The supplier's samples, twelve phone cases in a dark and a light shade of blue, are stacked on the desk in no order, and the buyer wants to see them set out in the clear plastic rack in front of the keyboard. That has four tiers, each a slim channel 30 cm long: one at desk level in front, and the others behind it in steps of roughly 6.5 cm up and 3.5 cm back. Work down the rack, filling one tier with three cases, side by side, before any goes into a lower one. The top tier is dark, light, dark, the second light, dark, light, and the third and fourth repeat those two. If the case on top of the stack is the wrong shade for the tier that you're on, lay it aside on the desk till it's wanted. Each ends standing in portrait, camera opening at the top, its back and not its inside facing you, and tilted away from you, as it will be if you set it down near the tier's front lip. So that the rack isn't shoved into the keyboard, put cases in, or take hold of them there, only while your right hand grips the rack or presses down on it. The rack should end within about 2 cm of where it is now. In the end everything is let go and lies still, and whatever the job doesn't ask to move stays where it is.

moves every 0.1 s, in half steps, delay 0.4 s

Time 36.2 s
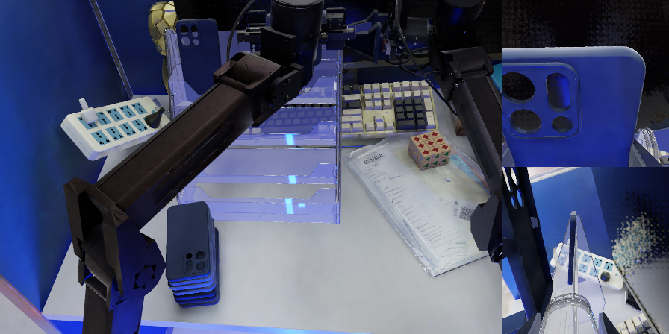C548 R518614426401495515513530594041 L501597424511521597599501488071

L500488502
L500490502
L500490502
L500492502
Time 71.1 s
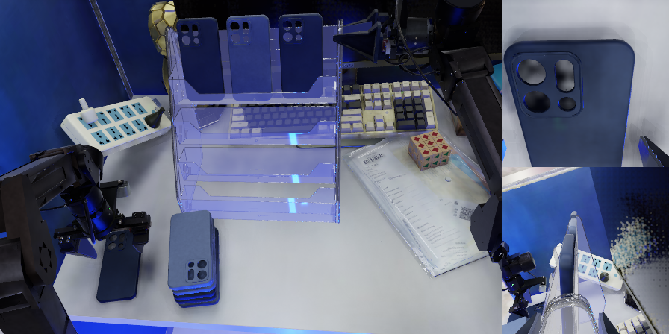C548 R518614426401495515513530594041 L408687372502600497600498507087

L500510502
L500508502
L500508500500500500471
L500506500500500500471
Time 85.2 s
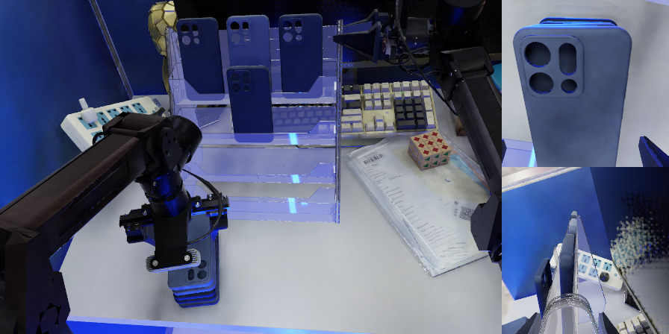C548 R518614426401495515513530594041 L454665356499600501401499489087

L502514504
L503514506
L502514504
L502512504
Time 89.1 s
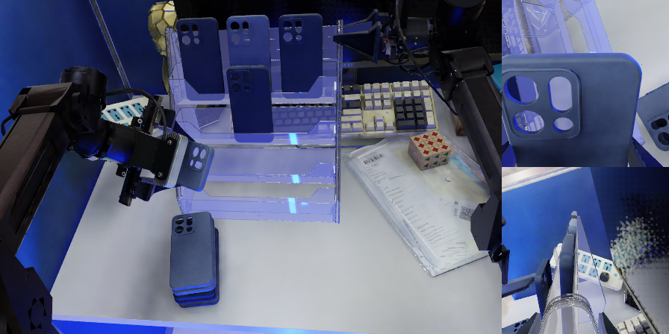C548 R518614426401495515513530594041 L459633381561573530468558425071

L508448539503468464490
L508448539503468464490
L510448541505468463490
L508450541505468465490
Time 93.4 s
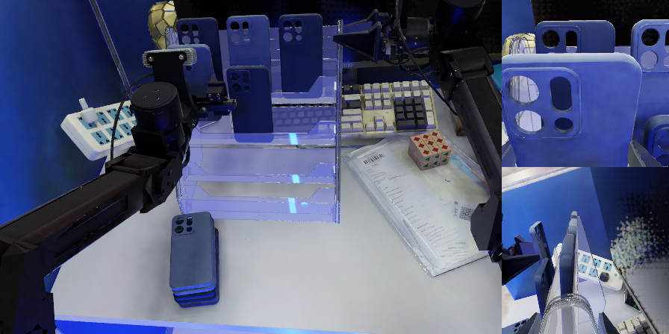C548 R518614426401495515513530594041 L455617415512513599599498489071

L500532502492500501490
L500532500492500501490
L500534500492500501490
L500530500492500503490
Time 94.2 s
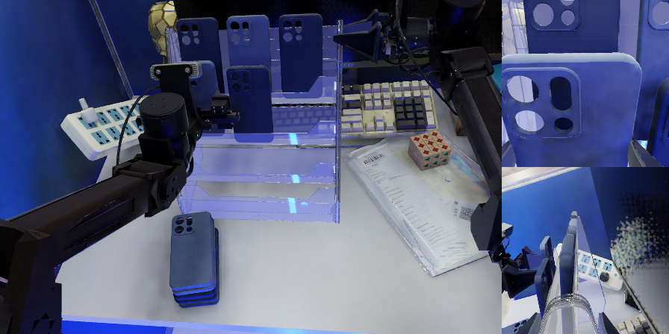C548 R518614426401495515513530594041 L455626415512520597599497489071

L500516500496500500514
L500514500496500500509
L500514500496500500506
L500512500
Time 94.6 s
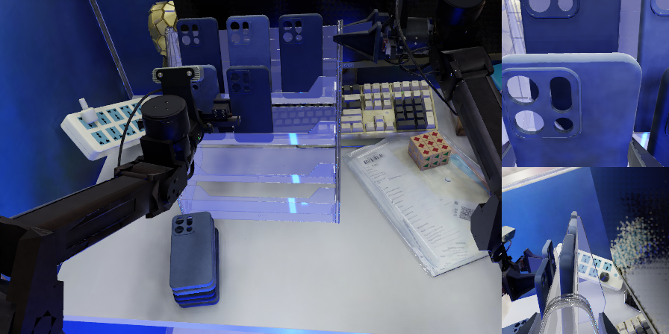C548 R518614426401495515513530594041 L455628415512521597599498489071

L500510500
L500508498
L500504498
hold
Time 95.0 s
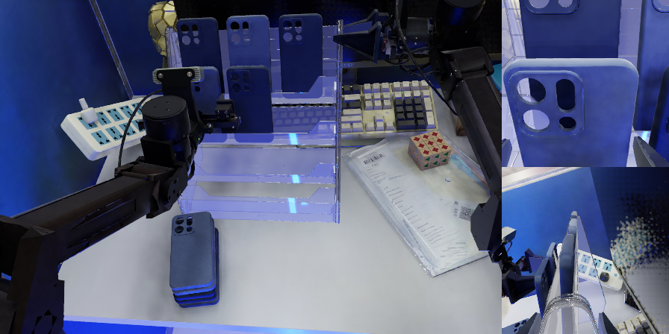C548 R518614426401495515513530594041 L455629416512522597599498489080

hold
hold
hold
L498498478492498501500
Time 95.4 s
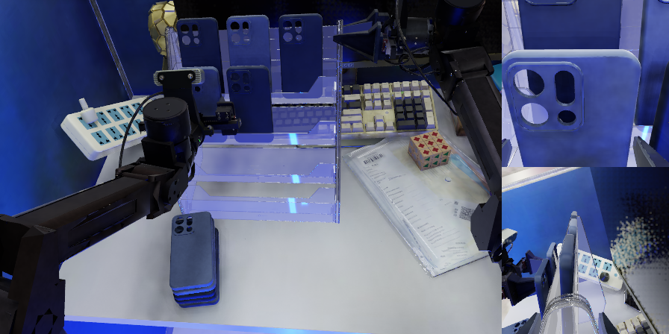C548 R518614426401495515513530594041 L455630415512523597599498489080

L494500458484498502500
L490510437472496501508
L487524427464494499508
L489526447472494501505
L489534449470494503500
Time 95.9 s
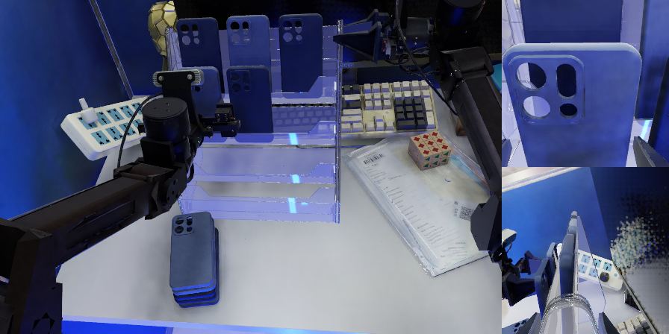C548 R518614426401495515513530594041 L455630413511526596599498489080

L488540441466494501500
L489530451474496500500
L487530451474496500500
L489538445468496501500
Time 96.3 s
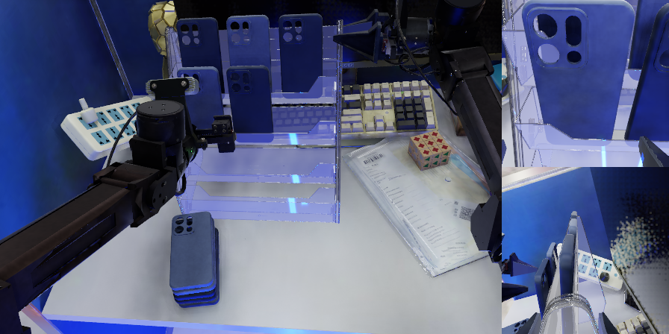C548 R518614426401495515513530594041 L454632403510542590600496492087

L492532455474496500500
L491536453472496501500
L491542447468496501500
L494534456474496500500
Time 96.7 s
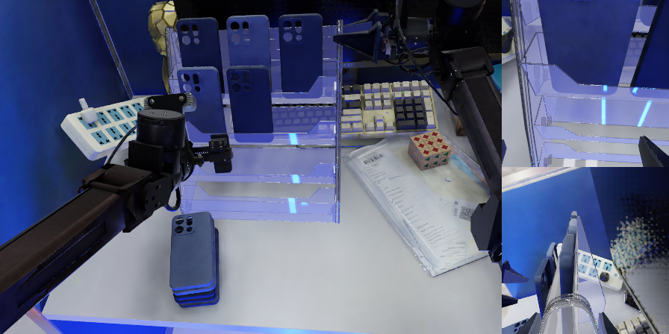C548 R518614426401495515513530594041 L451639393507558581600495495087

L492536457472496501500
L491540453466496499500
L491544451458496500500
L490546455456494500500
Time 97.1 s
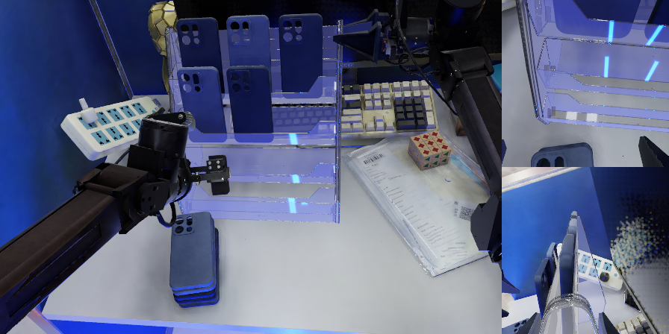C548 R518614426401495515513530594041 L450647385505572569600495498087

L490538461456494502500
L493534465456494502500
L493530469456494500500
L493526471456494500500
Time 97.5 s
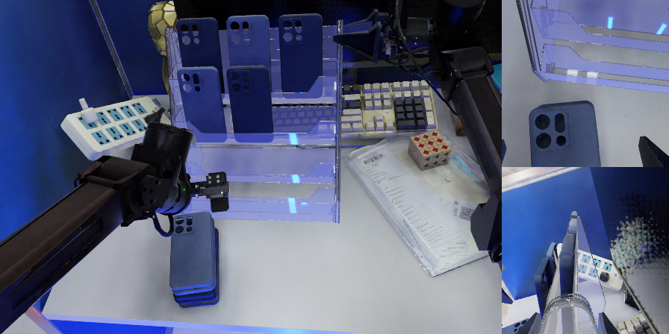C548 R518614426401495515513530594041 L449654377504585552600494502087

L493522473458496502500
L494520476462498502500
L494518478468498501500
L494516480476498502500
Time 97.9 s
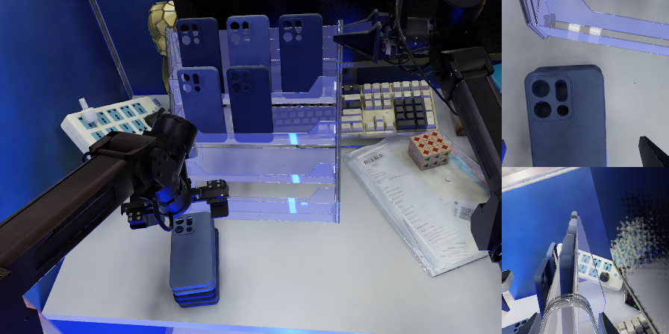C548 R518614426401495515513530594041 L448661372503596528600495507087

L496516480480498502500
L495516484482498502500
L495512488486498501500
L497506490490500501500
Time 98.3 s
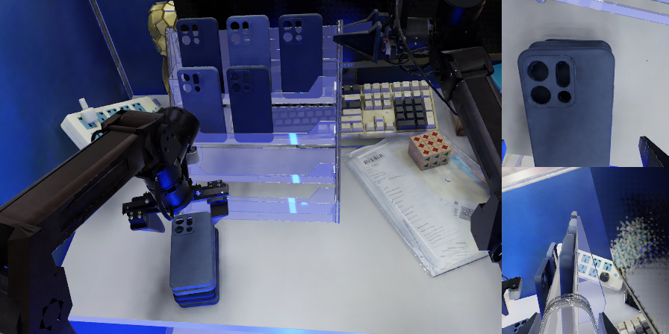C548 R518614426401495515513530594041 L447665369502600508599497510087

L497502490
L497502492
L495502492
L497500492
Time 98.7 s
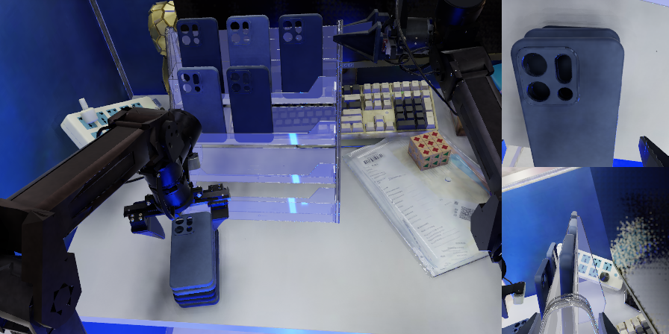C548 R518614426401495515513530594041 L447667368502600500599498511087

L497500494
hold
hold
hold
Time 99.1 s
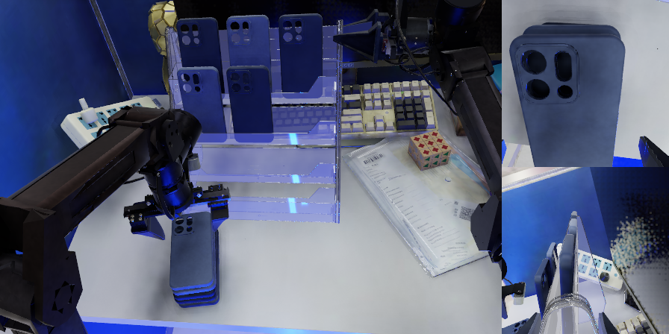C548 R518614426401495515513530594041 L447667367502600498599498511087

hold
L499512506
L497520510500504500500
L499518510
L501516506
L500516502
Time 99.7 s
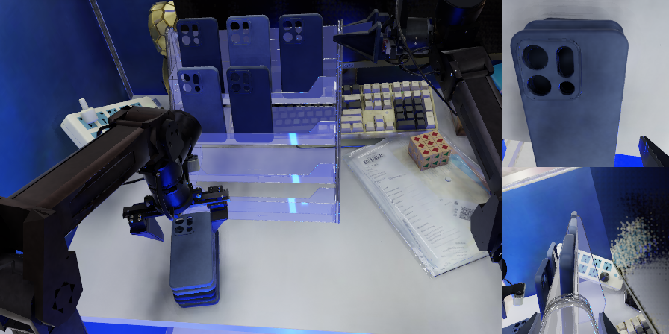C548 R518614426401495515513530594041 L447668367502600497599498511087

L500518502
L500518502
L500518502
L500514502
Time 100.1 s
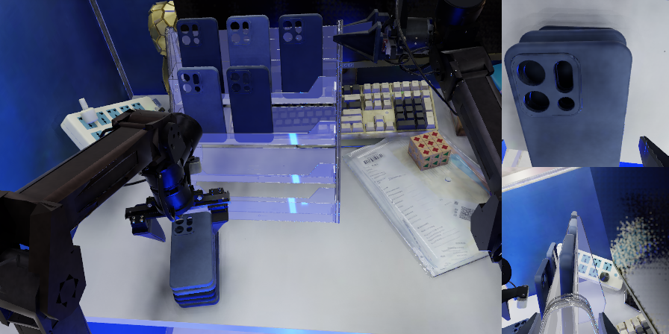C548 R518614426401495515513530594041 L446670368502600497600498510087

L500512502
L500508502
L500506502
L500504502502500500471
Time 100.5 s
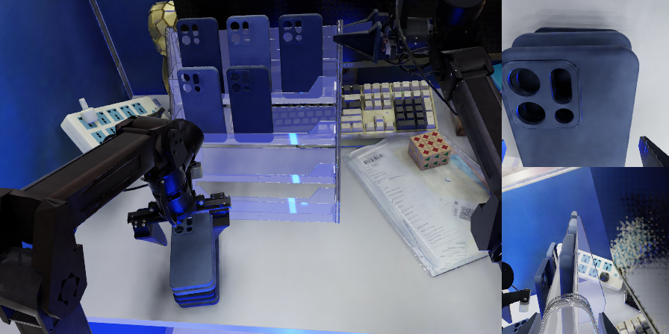C548 R518614426401495515513530594041 L446673368502600497600499510087

L500504500502500500471
L500502500502500500483
L500502500502500500488
L500500500500500500488
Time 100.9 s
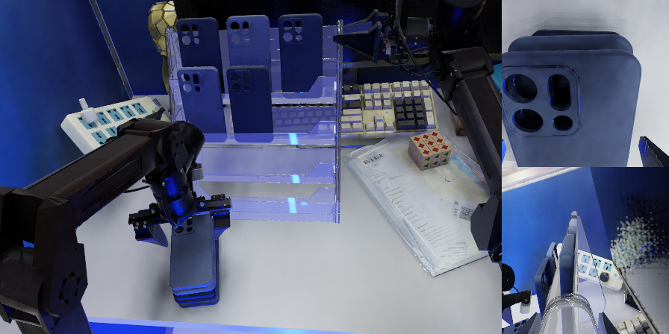C548 R518614426401495515513530594041 L446674368502600497600498510081

L500500500500500500488
hold
L502488502
L504474504
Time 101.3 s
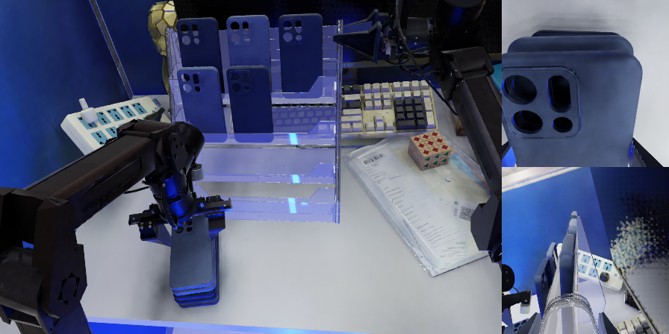C548 R518614426401495515513530594041 L446675368502600497600498510071

L515452509508500501490
L521438512516500500490
L532426519528502501490
L539422526536502501490
L545422534542502500490
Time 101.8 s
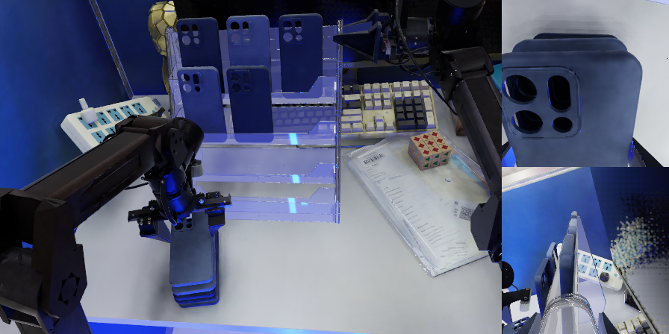C548 R518614426401495515513530594041 L447672369502600498600498509071

L548422540544500500490
L550424543544500500490
L550426543544500500490
L553426545546500500490
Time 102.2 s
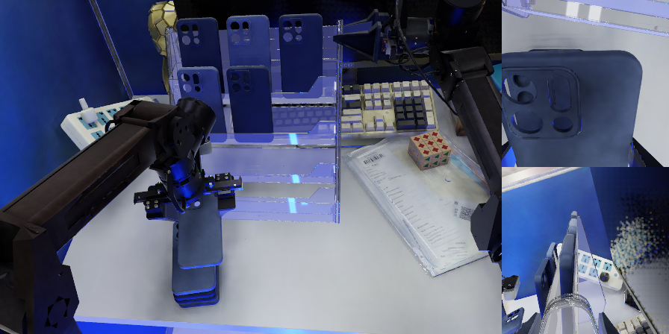C548 R518614426401495515513530594041 L454659373502599516600497506071

L553424549546500500490
L555424551546500498490
L555426551546502498490
L557430553546502500490
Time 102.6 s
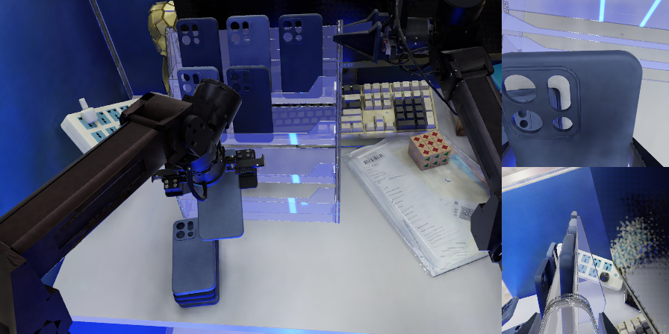C548 R518614426401495515513530594041 L464646380503591541600496502071

L557430555548502499490
L558430557548502499490
L560430557548502497490
L557434555546502498490
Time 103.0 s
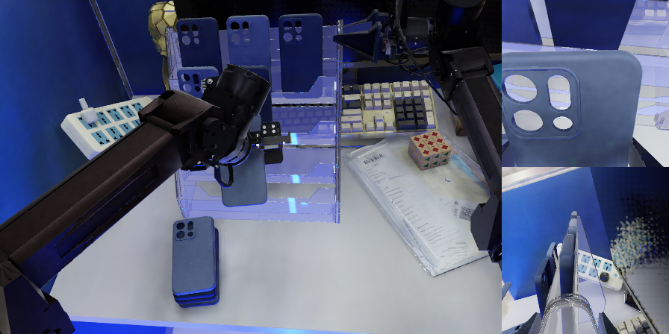C548 R518614426401495515513530594041 L475633387505577563600495498071

L553438551544500498490
L536450539534500499490
L529458535534500497490
L527462534538502496490
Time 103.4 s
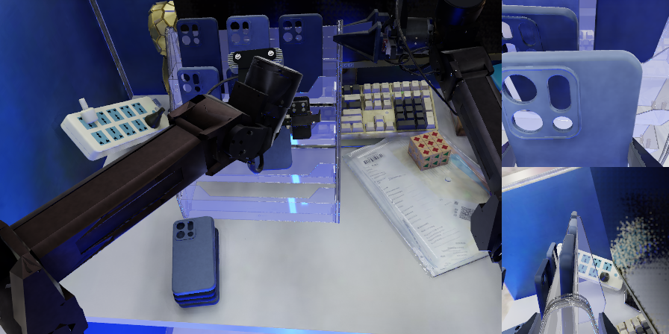C548 R518614426401495515513530594041 L486623396507558581600497494071

L521470526530500497490
L518472522530502497490
L516474523532502497490
L514478523532500497490
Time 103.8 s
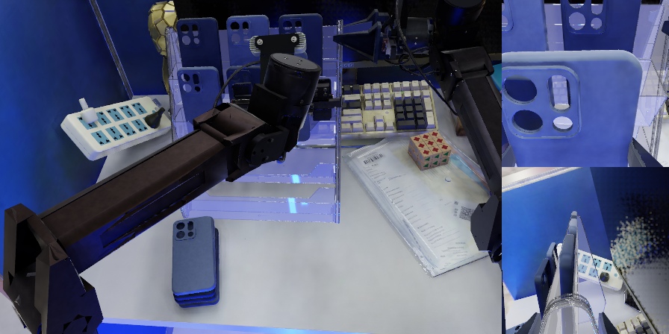C548 R518614426401495515513530594041 L494616403509540591600498492071

L509478515522500498490
L505478512516500496490
L505486512514500497490
L507494513514500497490
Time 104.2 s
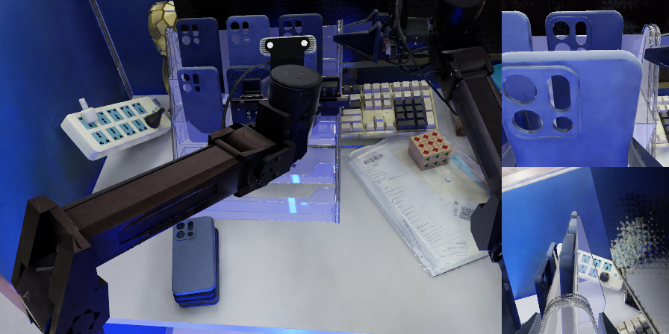C548 R518614426401495515513530594041 L497615406511524597599499489071

L507492515514500499490
L505488516514500497490
L503486510510500497490
L500488504506500497490
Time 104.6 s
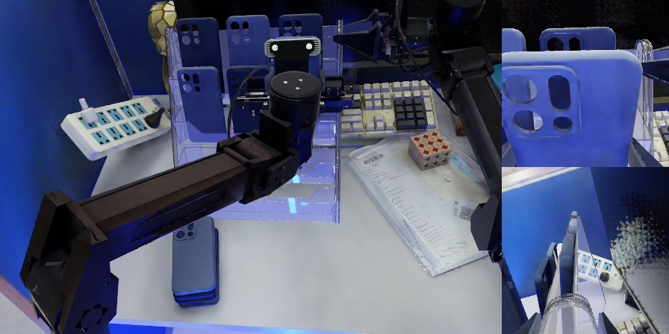C548 R518614426401495515513530594041 L499614408511516598599500489071

L500488502
L500488502
L500486502
L500486502
